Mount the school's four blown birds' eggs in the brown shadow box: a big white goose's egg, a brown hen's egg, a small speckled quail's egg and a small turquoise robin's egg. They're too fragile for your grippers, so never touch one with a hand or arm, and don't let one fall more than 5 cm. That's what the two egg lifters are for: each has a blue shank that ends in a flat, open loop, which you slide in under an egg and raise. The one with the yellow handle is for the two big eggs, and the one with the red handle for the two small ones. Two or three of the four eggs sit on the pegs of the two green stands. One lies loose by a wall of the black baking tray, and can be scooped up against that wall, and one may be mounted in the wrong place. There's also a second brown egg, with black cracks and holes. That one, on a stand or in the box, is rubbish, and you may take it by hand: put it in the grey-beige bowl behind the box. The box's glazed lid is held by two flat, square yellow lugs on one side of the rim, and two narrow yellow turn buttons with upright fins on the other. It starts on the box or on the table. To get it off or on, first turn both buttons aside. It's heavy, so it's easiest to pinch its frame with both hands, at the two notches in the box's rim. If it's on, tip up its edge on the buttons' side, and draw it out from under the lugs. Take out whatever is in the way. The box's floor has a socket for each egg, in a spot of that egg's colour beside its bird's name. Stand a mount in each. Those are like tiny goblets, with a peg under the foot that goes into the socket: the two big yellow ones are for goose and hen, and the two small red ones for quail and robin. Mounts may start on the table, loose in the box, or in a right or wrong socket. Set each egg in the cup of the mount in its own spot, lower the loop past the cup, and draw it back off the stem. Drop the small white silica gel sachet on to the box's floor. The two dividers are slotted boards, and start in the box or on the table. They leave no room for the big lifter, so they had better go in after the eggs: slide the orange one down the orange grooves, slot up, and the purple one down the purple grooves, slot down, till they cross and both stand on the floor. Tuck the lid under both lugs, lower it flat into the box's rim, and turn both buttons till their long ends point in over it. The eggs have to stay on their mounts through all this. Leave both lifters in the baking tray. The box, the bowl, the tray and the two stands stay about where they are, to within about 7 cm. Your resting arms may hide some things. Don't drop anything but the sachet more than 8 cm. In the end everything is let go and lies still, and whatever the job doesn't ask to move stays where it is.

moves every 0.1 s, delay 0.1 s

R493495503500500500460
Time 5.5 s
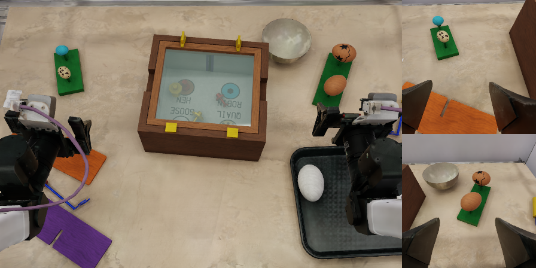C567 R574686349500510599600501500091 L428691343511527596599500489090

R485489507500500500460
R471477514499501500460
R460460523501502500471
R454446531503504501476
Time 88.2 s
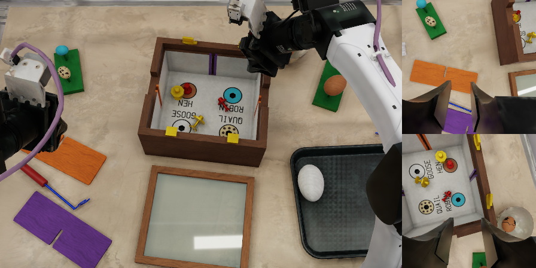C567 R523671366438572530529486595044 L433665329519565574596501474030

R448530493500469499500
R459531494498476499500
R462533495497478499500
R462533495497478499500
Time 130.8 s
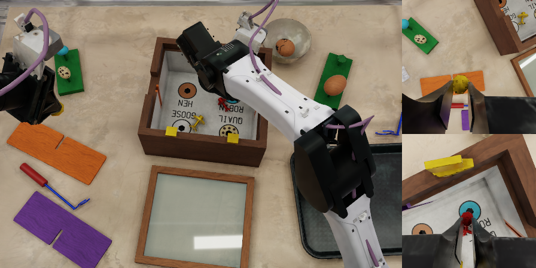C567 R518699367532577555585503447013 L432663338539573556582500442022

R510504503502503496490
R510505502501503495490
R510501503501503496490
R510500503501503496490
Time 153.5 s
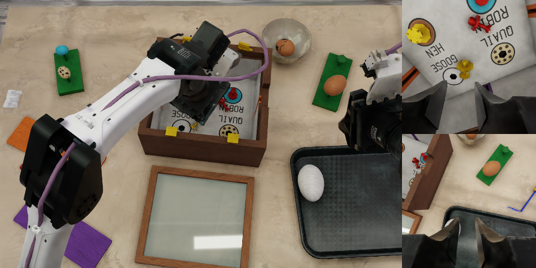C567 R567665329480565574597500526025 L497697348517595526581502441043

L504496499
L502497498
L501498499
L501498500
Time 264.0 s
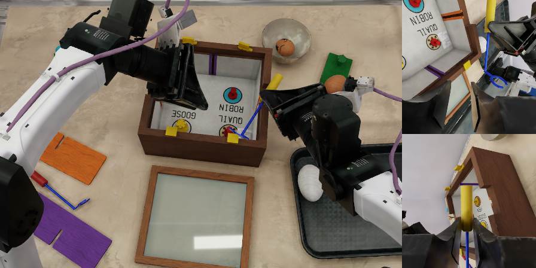C567 R533672346475539589539588473018 L501667339577563506561429464031

R504501498503503502490 L527500488487508491500
R504503497502502501490 L524500489487507492500
R503504497 L524499491488507492500
R502503496 L522501490489507493500
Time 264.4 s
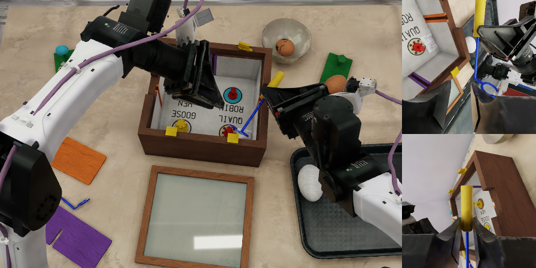C567 R534671347477537590537589473018 L509667340582558497554422468031

R501499498 L519503488489507494500
R500497499 L516502488490506494500
R500496499 L515501490491506494500
R499498499 L515502490491506495500
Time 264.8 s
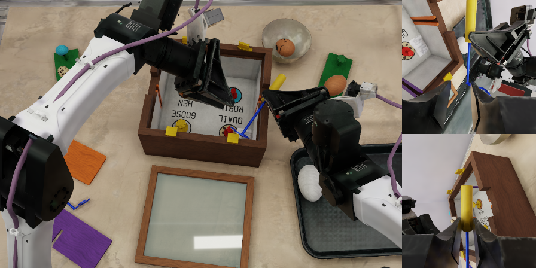C567 R534672346477536591536589474018 L513667339584554492550419471031

L516502492492506495500
R499502499 L514503490492506495500
R500503500 L510504489493505496500
R500502500 L507503489493505497500
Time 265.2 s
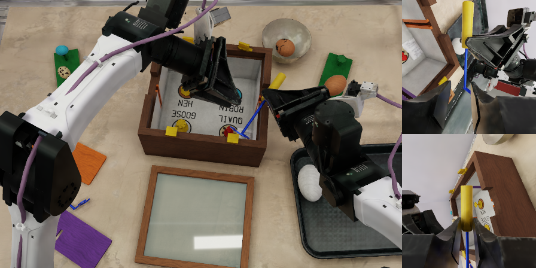C567 R534671346477535591536590475018 L516667340585552489547416472031

R500502500 L505502490495504497500
R500502500 L505503491495504497500
R500502500 L505504490495504498500
R501502500 L504505491495504498500
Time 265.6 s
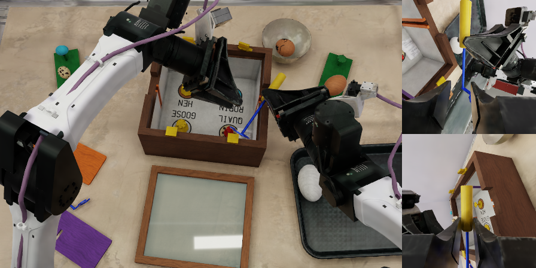C567 R534671346477535591536590475018 L517666339586550488546415473031

R500502500 L503505493496503499500
R500502500 L501504496
R500502500
hold
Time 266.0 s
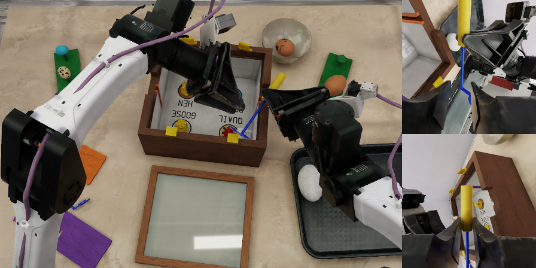C567 R534671346477535591536590475018 L518667337586548483544414475031

R500502500
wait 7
L506503499501501500500
L513506497501503500500
L513506497
L517508497501503500500
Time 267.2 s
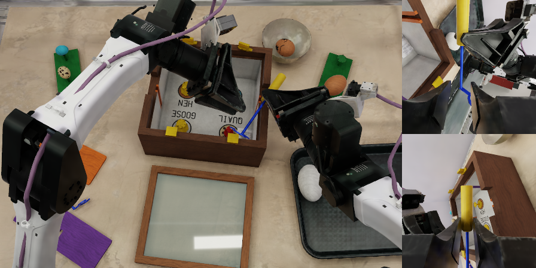C567 R534671346477535591536590474018 L519668337586548482543414475031

L517508497
L516506499502502499500
L516505501
L513503503
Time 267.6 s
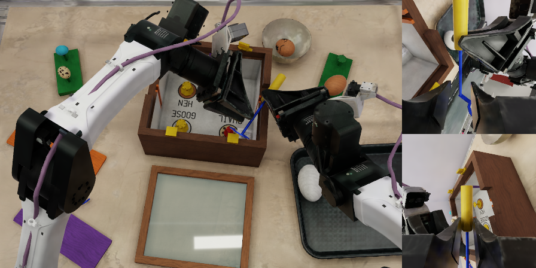C567 R534672346477535591536589474018 L523671334585549478543414474031

L512502504
L512502505
L513503504
L514505503
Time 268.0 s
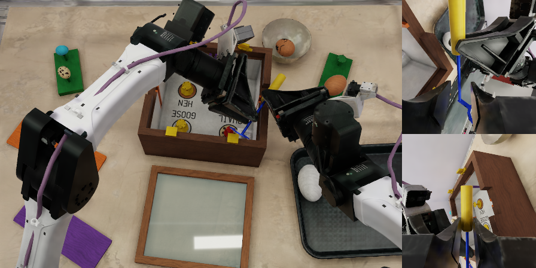C567 R534672346477536591536589474018 L525671334585548477542413472031

L512505504
L509505505
L506505506
L505504506
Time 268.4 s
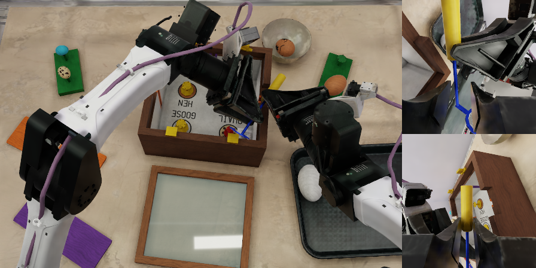C567 R534672346477536591536589474018 L527671333585547477541413472031

L504504506
L504503505
L503503504
L502501502
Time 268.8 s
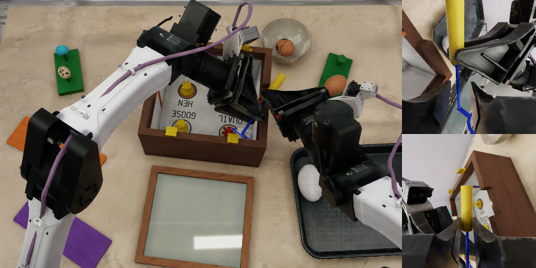C567 R534672346477536591536589474018 L528673334585548479542413472031

hold
hold
L500498500
L500498500
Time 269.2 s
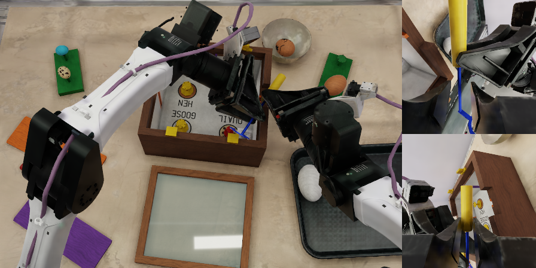C567 R534672346477536591536589474018 L528673335585548479542414472031

L500498500
L500498500
hold
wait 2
L499500499500501500470
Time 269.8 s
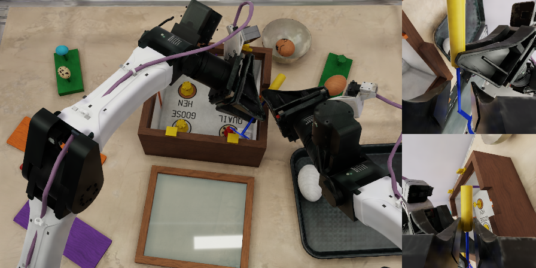C567 R534672346477536591536589474018 L528673335585548480542414472031

L499499499500501500470
L499500499499501500481
L500499498
L500499498
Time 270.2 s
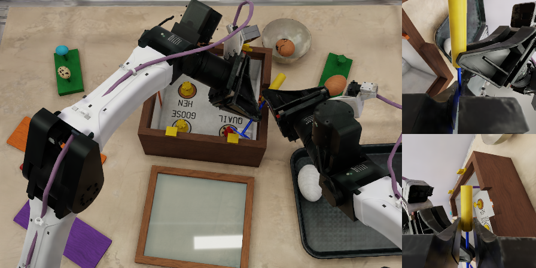C567 R534671346477535591536590474018 L528673335585549480543414472004

L500499498
L500499498
L500500498
L500499498
L500499498
L500499498
L500499498
L500499498
L499499498
L500499498
L500499498
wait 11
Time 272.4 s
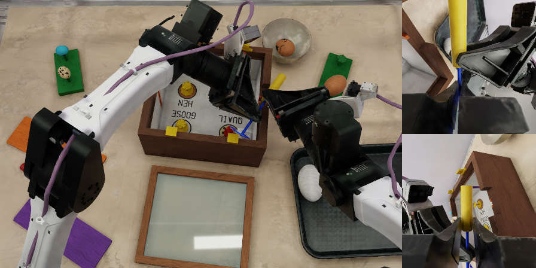C567 R534672346477536591536590474018 L528673335585549479543414472004

R500500500500500500519
R500500500500500500519
R500500500500500500517
L499504503501498503497
L499506505502497504497
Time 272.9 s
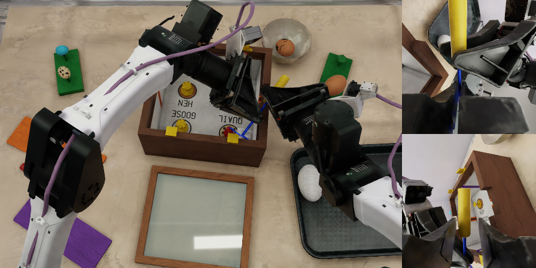C567 R534672346477536591537589474036 L529671333586545475538412473004

L498506506502496504497
L499506506502497504497
L499505506502497504496
L500502505502497503497
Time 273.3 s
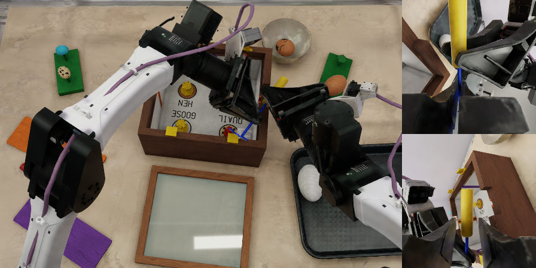C567 R534672346477536591537589474036 L528672333585546476540412473005

L500500504502498501497
L500499503
L501497502
L501497501
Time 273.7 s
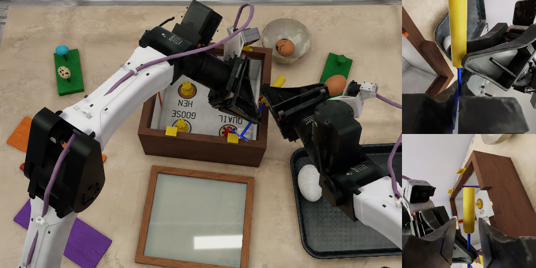C567 R534672346477536591537589474036 L528674334585549478543414473005

L501497501
L501497501
L501497501
L500497500
L500497500
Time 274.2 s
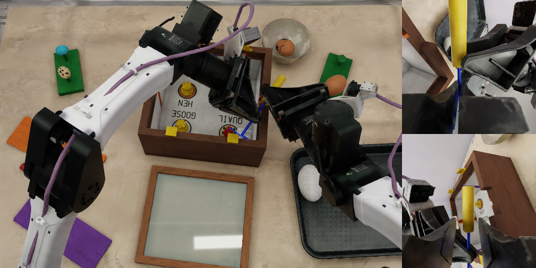C567 R534672346477536591537589474036 L528673335585548479542414472005

L500498499
L499498499
L499498499
L499498499
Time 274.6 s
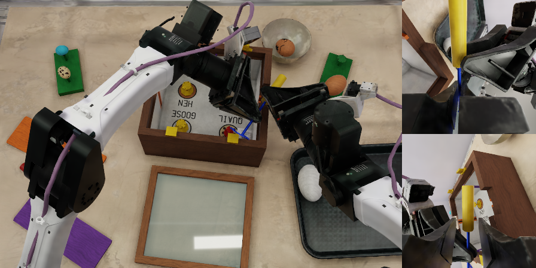C567 R534672346477536591537589474036 L528673335585548479542414472005

L499498499
L499498499
L499498499
L500497499
L500497499
L500497500
L500497499
L500497500
L500497500
L500497500
R502497492 L500497500
R504493483 L500497500
R508484473 L500497500
R512478465 L500497500
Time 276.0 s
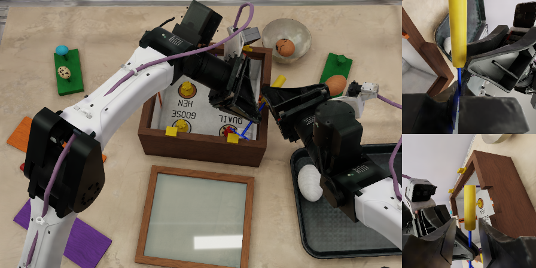C567 R534670345477535591536590475036 L528673334585548478542413473005

R514472477
R515472491497501499500
R513475504495501497500 L491499498
R512468511495501498500 L483497494
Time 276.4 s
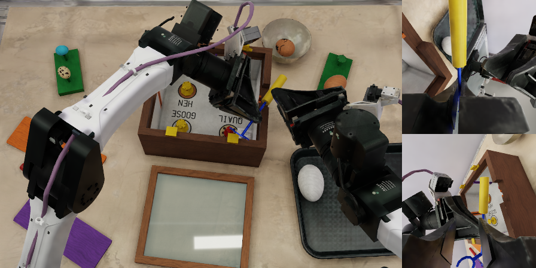C567 R537659339476532592534591477036 L528673334585547478541413472005

R510467502498498497500 L471493487
R510472492498495496500 L464491480
R510484475500491495500 L459490479
R510486462503488495500 L459491478
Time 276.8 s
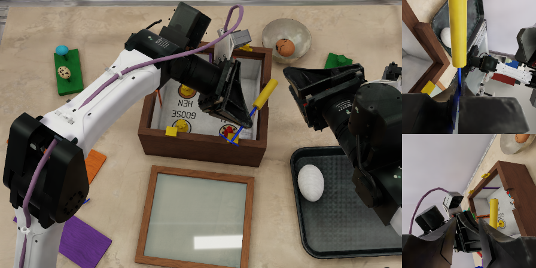C567 R541648341477532592534591477036 L522669329585548479542414473005

R509485453506486495500 L461493477
R508491450507484494500 L462494475500502501496
R507505450504483492500 L477486477504506499496
R506512451503482492500 L491477478507510498496
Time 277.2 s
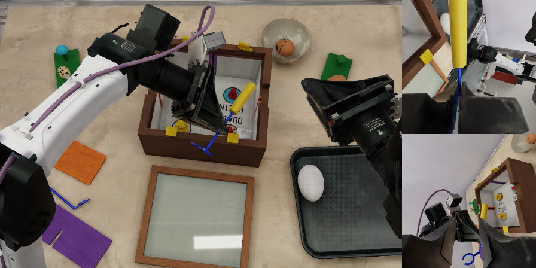C567 R545638329468523592537592490036 L510663323585548481542414470005

R504513451504480491500 L502469480511514497496
R502512450505478492500 L507465482513516496496
R498512451507475491500 L510466479515518495496
R494513453507473492500 L510473478515519496496
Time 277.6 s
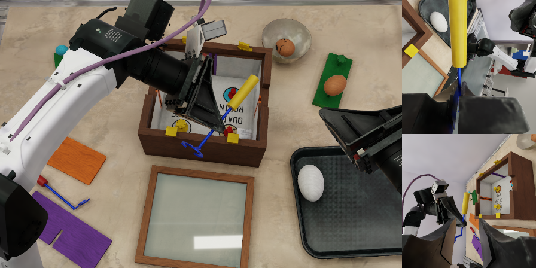C567 R550636316458517589542590503036 L510650320586547480534418454005

R489517459508471492500 L510486479514518497496
R485519464508469492500 L511495481513518498496
R481522472509469493500 L512511484512518499496
R478520477511469493500 L513519486513518499497
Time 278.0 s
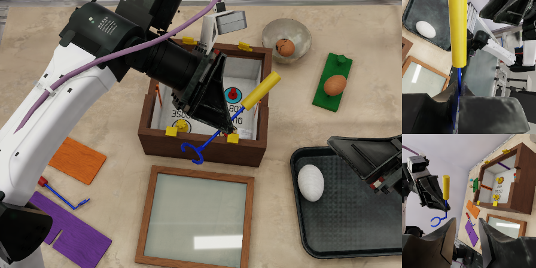C567 R550637306443512581546586520036 L513638313585546475520428434005

R475520484513470494500 L513530488514518499496
R475519490515471494500 L514535489515518498496
R478518494514476495500 L514540491515516498496
R482514496512481495500 L512543494513514499496
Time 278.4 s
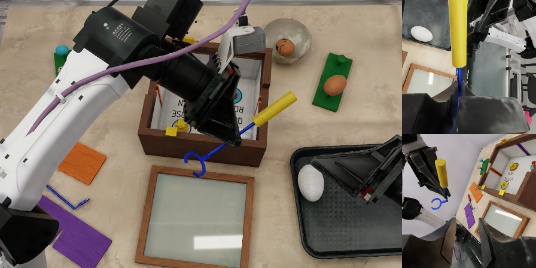C567 R544643303424508564542582539036 L516640308582547468505438422005

R487509497511487496500 L511538497513511498496
R490508497510490497500 L509528500513509497496
R494509497507493498500 L507520502511506498496
R497509498504495498500 L506517503510505499496
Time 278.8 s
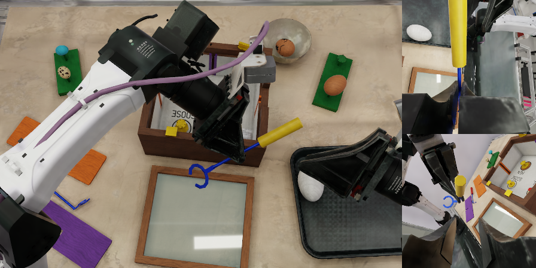C567 R540644302416505555538577552036 L518649305579549463496444417005

R498507498502497498500 L505517502509504499496
R498508498 L504519500508504500496
R498507498 L504521499507504500496
R498507498 L505520500507504500496
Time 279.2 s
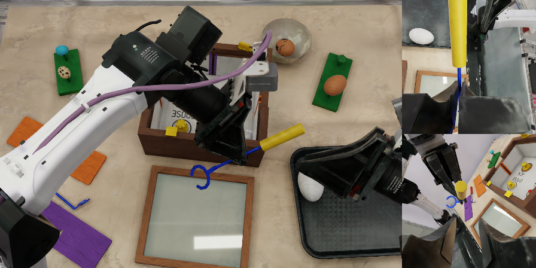C567 R540644302415504553538575554036 L519650305579549463491450414005

R499507498 L505519501507504500496
R499507498 L504516502505503501496
R500506499 L503514502504502501496
R500504499 L502514502503501502496
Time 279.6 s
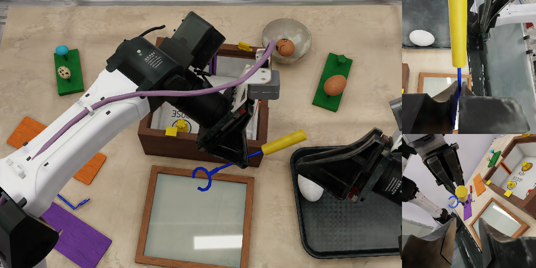C567 R539645302415505552538574556036 L520652304579549463488453412005

L502513502503500502496
L502514502502500502496
L501512501
L501507502
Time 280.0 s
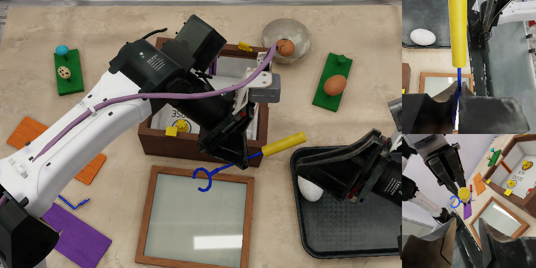C567 R539646302415505552538574556036 L520654304578550463488454412005

L501503502
hold
hold
hold
